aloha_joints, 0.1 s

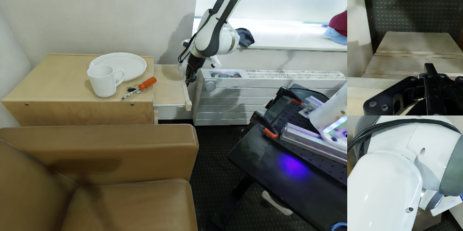R joints -8 48 11 -122 7 178 -61, 566 61 138, 14 15 -98, -78 62 -2, 0. Camera 113 631 639, 47 -52 -71, -69 -72 6
[-0.133, 0.839, 0.197, -2.123, 0.120, 3.107, -1.056, 0.00]

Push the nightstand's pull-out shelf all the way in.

[-0.092, 0.902, 0.227, -1.978, 0.140, 3.056, -1.011, 0.00]
